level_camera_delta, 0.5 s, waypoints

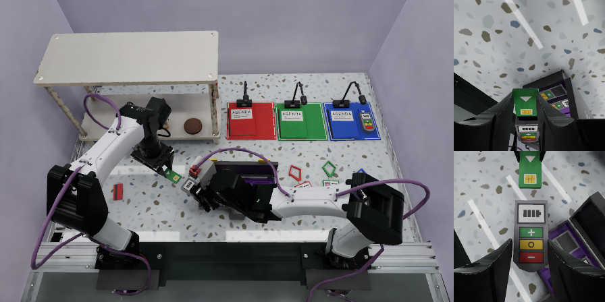R -99 837 342, -75 46 47, 54 3 84, 40. L -206 837 410, -6 100 0, 54 3 84, 29. Camera 964, -2 87 50, 100 2 0

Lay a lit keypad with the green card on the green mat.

R500500500500500499460 L510502495498499498471
